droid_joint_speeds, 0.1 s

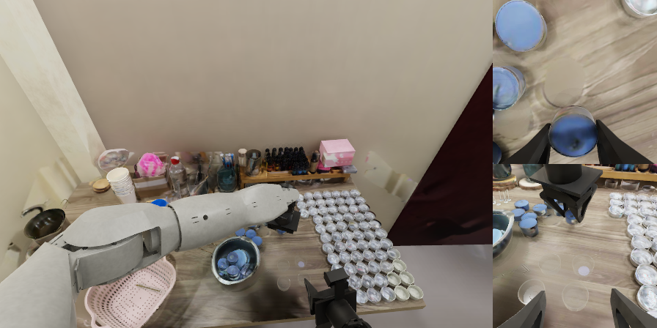R joints 22 -26 22 122 -20 -22 -17, 446 -114 100, 89 25 -38, 27 -96 0, 54. L joints 67 18 -96 -71 124 43 -50, 651 -51 39, 21 -7 -98, -34 -94 0, 38. Torso joints -310. Base. Camera 156 58 748, 76 1 -64, 0 -100 -2

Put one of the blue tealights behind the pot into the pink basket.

[0.16, -0.19, -0.17, 0.08, -0.05, 0.03, 0.03, 0.38, 0.09, 0.11, 0.04, -0.26, 0.03, 0.04, -0.04, 0.62, 0.000, 0.000, 0.000, -0.01]
